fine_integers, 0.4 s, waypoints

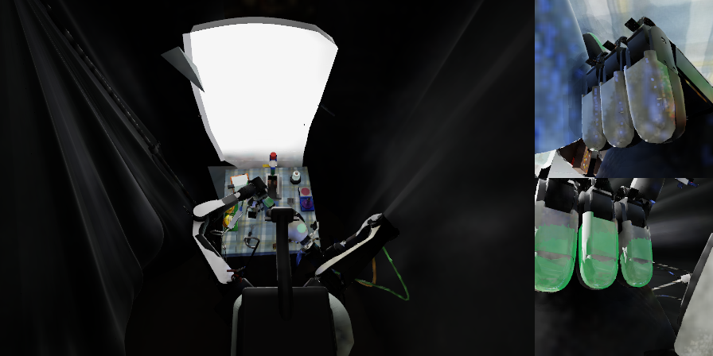R 301 -58 177, 47 57 -67, -38 -55 -74, 35, tips 49 108 69, 59 54 81, 27 85 -5, 45 78 -12, 57 80 -32. L 398 20 61, -10 -80 -59, 42 50 -76, 70, tips 33 -122 76, 39 -28 84, 18 -76 6, 34 -76 -8, 49 -75 -21. Camera -171 38 1256, 55 -1 -84, -1 -100 0
30091,-5817,17695,-22161,7304,-3765,3519,4905,10769,6932,5914,5400,8055,2711,8492,-452,4499,7810,-1212,5653,8049,-3169,39832,2012,6062,6471,26243,-13697,6983,3319,-12171,7573,3858,-2772,8424,1841,-7604,551,3362,-7553,-787,4851,-7528,-2113

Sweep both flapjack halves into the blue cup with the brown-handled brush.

28910,-7691,15771,-22273,9591,-705,3227,4904,10772,6933,5914,5397,8056,2711,8492,-452,4499,7810,-1212,5653,8049,-3169,39877,1716,6163,6540,26201,-13716,2639,3318,-12178,7572,3857,-2768,8424,1841,-7604,550,3359,-7553,-790,4849,-7527,-2115
